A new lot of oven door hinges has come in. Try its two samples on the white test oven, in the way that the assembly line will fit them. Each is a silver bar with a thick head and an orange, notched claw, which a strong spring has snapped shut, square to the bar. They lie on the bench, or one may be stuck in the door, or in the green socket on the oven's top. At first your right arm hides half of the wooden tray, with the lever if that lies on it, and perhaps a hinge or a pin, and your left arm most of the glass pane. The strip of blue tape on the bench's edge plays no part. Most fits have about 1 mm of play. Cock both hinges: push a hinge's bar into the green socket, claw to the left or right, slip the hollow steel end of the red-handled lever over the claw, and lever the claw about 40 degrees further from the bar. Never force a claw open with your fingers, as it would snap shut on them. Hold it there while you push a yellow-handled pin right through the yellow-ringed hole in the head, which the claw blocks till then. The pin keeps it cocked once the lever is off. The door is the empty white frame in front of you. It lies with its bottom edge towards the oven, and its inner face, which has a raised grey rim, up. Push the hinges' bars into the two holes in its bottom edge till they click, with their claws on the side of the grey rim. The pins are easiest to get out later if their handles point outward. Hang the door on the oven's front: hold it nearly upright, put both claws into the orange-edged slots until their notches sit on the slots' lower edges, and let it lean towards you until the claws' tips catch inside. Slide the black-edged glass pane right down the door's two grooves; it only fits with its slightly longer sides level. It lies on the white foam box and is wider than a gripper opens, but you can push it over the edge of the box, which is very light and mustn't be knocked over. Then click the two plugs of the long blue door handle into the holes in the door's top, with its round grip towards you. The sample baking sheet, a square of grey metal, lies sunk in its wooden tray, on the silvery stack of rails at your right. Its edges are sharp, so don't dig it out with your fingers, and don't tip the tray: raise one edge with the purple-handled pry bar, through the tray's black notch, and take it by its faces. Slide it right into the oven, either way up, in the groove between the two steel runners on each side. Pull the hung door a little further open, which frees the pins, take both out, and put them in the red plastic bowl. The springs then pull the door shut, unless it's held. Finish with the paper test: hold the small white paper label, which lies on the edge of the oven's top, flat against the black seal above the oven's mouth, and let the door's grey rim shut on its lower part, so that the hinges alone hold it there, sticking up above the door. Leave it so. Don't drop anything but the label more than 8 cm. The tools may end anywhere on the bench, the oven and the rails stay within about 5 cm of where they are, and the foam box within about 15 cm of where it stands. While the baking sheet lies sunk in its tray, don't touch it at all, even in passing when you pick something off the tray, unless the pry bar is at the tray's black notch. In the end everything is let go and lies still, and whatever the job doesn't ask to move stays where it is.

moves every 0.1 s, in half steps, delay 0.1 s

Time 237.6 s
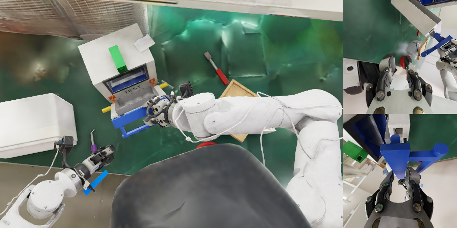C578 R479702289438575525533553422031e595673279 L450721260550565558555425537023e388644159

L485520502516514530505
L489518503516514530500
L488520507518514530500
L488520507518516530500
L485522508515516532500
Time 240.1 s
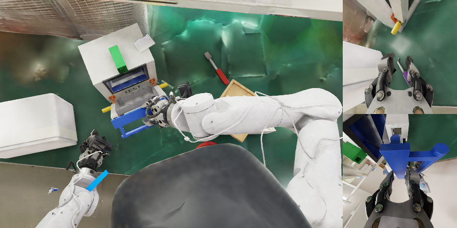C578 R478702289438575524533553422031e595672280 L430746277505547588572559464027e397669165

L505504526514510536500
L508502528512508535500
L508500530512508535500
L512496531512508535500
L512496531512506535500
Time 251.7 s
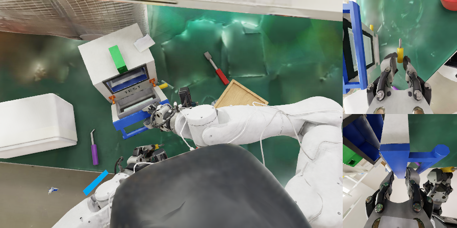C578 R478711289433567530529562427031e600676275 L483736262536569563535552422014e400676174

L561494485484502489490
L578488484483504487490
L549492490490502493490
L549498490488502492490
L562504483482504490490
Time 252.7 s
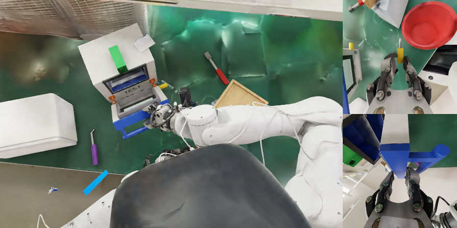C578 R478711289433567530529562427031e600676275 L511736256549577541537524410014e416691184

L548510485487502494490
L546512485487504494490
L558516482483504493490
L573516480481504492490
L546510487489504495490
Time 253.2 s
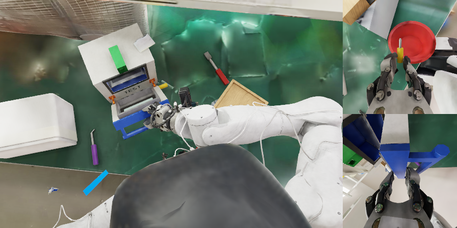C578 R478711289433567530529562427031e600676275 L524739252554579530536510407014e425697188

L538522486491504495490
L538534486489502495490
L543534484489502495490
L524520490494502498490
L511520493
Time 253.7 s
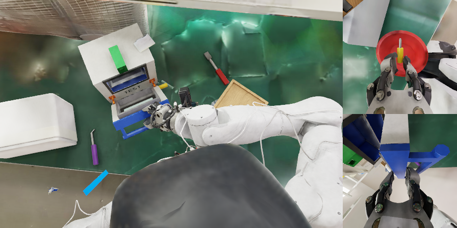C578 R478711289433567531529562427031e600676275 L534745249558579522534501406014e433699191

L503524497
L502528494
L501522496
L502518494
L503514497
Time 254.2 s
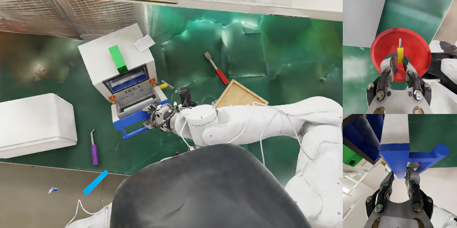C578 R478711289433567531529562427031e600676275 L534750249558579522534501406014e434700190

L504514495
L503514497
L503514497
L503510497
L501504496
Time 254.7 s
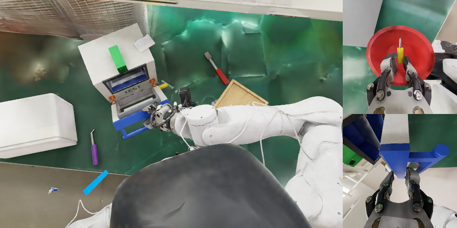C578 R478711289433567531529562427031e600676275 L535753249558579522534501406014e434700190

L501502496
L501500496
L501500496
L501500496
hold
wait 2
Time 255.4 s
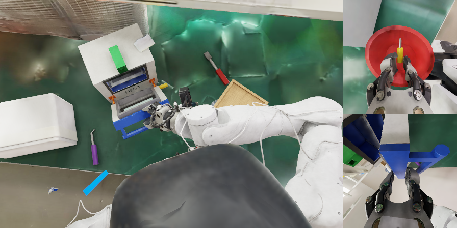C578 R478711289433567531529562427031e600676275 L535754249558579522534501406014e434700190

hold
L500500500498500499514
L500500500498500499513
L499502502500500500511
hold
hold
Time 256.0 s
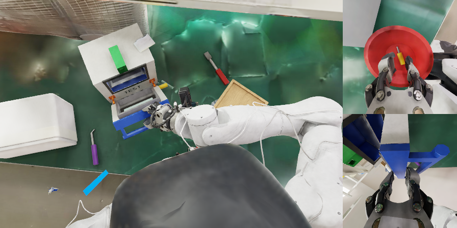C578 R478711289433567531529562427031e600676275 L535754249558579521534500406026e434700190

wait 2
L500498500
hold
L499462502
L498426501
L470414516515498500500
L441426524524498503500
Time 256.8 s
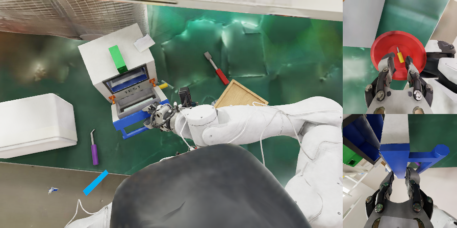C578 R478711289433567531529562427031e599676275 L533742250558578523534503406026e431698190

L424454523525498507500
L430466523525500506500
L434476520524500505500
L432478519523502507500
L430478517523504507500
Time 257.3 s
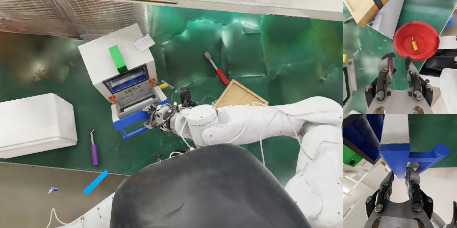C578 R478711289433567531529562427031e599676275 L516734255554574540533525409026e417692185

L428478518524504505500
L430474517520506504500
L433468515518506503500
L434462518518506501500
L421456520517500505500
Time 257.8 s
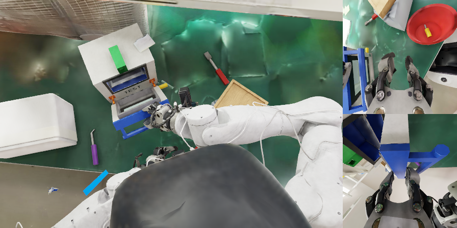C578 R478711289433567531529562427031e599676275 L499726259555567550527542413026e403680179

L408448527519496508500
L417454527514492508500
L425470526509488511500
L437476523509488511500
L461486513507492506500
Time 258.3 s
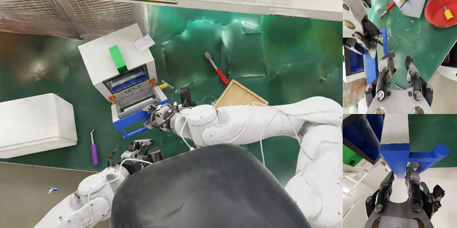C578 R478711289433567531529562427031e599676275 L480717265546565561530553421026e394668174

L467492511504494507500
L466494511502492507500
L465492512504492507500
L472494510503494505500
L479496508503494505500
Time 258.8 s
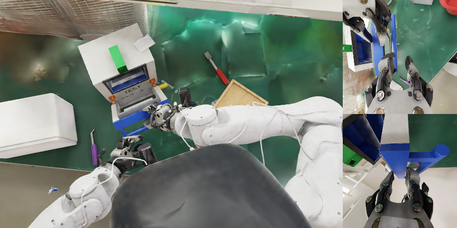C578 R478711289433567531529562427031e599676275 L473716268540565564531557424026e392664172

L481496507503494505500
L486496504
L486498504501496502500
L486498504
L486498504501496502500
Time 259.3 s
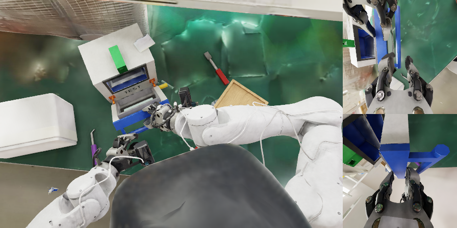C578 R478711289433567531529562427031e599676275 L469715269535565567532559426026e392663171

L486498504
L493498502
hold
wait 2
L503510511
L507520519501500502500
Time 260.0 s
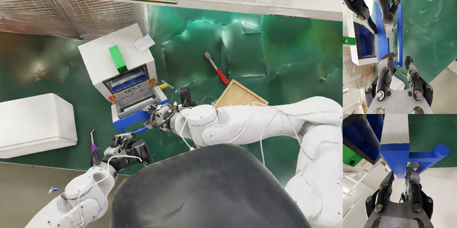C578 R478711289433567531529562427031e599676275 L467715271534565568533559426026e392663172

L511522520
L509516513
L500500500500500500500
L500500500
L492494491
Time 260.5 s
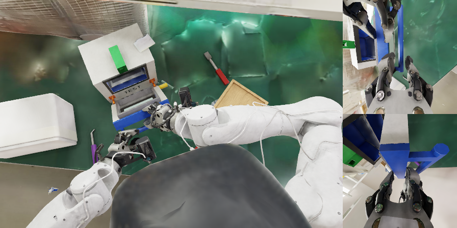C578 R478711289433567531529562427031e599676275 L470716273534565568532560427026e393666174

L496494493
L499496496e499496498
hold
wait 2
L510504501496494507500
L519506506493486515500
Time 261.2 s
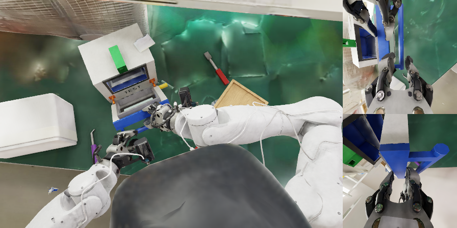C578 R478711289433567531529562427031e599676275 L468716272532566568532560427026e393666173

L529504509495490511500
L526508512498494508500
L510514516
L508514515
L502512513
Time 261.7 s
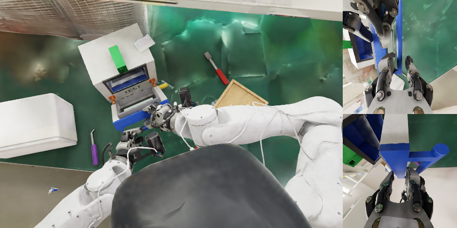C578 R478711289433567531529562427031e599676275 L472719274521570568533560427026e399675180

L502506507
L502506507
L502508509
L503508509
L503508509
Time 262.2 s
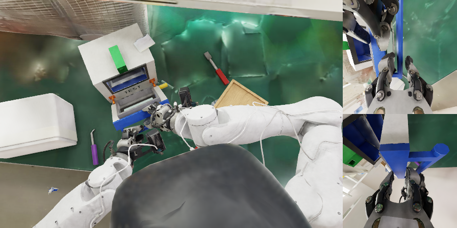C578 R478711289433567531529562427031e599676275 L472721277521570568533560427026e400677182

L504506507
L501504504500502500474
L501500502500502500474
L500500500500500500485
L500500500500500500485
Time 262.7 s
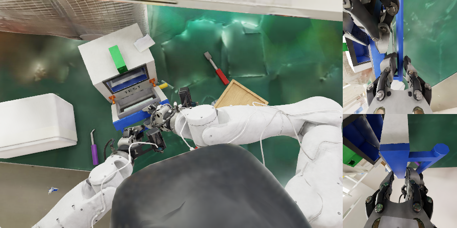C578 R478711289433567530529562427031e599676275 L473722277522570568532560427016e400677182

L500500500500500500485
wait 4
R500500500500500500514
R500500500500500500509
R500500500500500500507
R498496499
R498496499
R498496499
R498496499
hold
R525476493
R552454486499500498500
